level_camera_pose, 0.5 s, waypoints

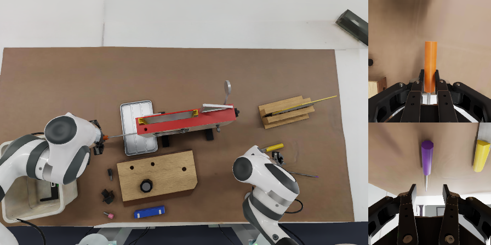R 428 815 -88, 71 69 -9, 13 0 99, 47. L -318 807 41, -11 99 -1, -20 -2 98, 19. Camera 885, 2 99 13, 100 -3 0
R607704228571569491513500599047 L421702260489599499480498598019

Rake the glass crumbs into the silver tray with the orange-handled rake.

R607704228571569491512500599048 L422703261489599498480500598000
